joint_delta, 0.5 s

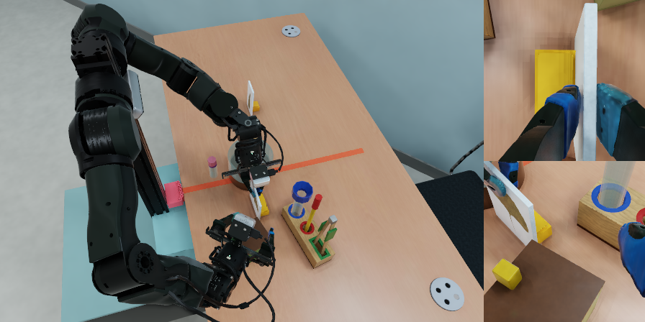R joints 3 75 -55 75 38 26 48, 240 -243 172, 63 69 -34, 74 -67 0, 80. L joints -48 2 75 50 -34 -35 40, 285 -122 94, 1 -51 -86, -100 0 -1, 5. Camera 122 -561 922, 15 55 -82, 96 -27 0

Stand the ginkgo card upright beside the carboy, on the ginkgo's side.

R500500500500500500500501 L503504499496500497498495
